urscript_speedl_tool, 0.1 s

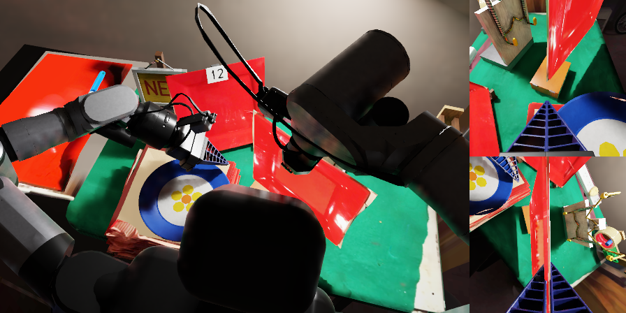R 134 538 369, 0 93 38, 67 -28 69, 6. L -23 718 471, 83 54 -13, -15 0 -99, 0. Camera 843, 0 83 56, 100 0 0

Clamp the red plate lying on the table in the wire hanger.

speedl(in_tool([0.072, 0.125, -0.029, -0.53, 0.10, -0.46]), a=5) # right
rq_move(255) # right
speedl(in_tool([0.000, 0.000, 0.000, 0.00, 0.00, 0.00]), a=5) # left
rq_move(255) # left
